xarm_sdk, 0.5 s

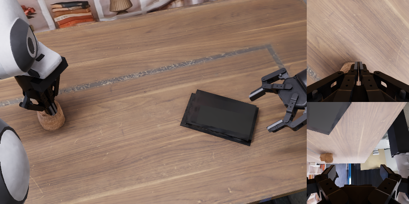R 437 -302 180, -3 86 -51, -100 -2 2, 85. L 627 175 121, -16 -11 -98, -72 70 4, 3. Camera 48 68 888, 56 -16 -81, -27 -96 0
right.set_servo_cartesian([437.1, -301.7, 180.1, 178.1, 59.4, -90.5])
right.set_gripper_position(848)
left.set_servo_cartesian([627.1, 175.5, 120.8, 177.7, -10.8, -133.7])
left.set_gripper_position(26)

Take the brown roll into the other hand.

right.set_servo_cartesian([437.1, -303.0, 180.6, 178.3, 59.5, -90.6])
right.set_gripper_position(850)
left.set_servo_cartesian([666.5, 190.2, 126.0, 179.5, -11.8, -140.8])
left.set_gripper_position(651)
